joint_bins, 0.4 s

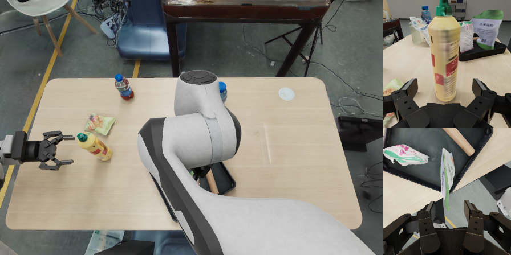R joints 14 -7 15 -130 15 106 3, 345 -6 261, -37 5 -93, -42 -90 11, 46. L joints 28 39 24 -112 -60 79 116, 423 442 120, 22 -92 -31, -97 -23 0, 85. Camera 223 -32 895, 38 3 -92, 8 -100 -1

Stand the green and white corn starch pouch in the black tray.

128 128 128 128 128 128 128 137 128 128 128 128 128 128 128 255
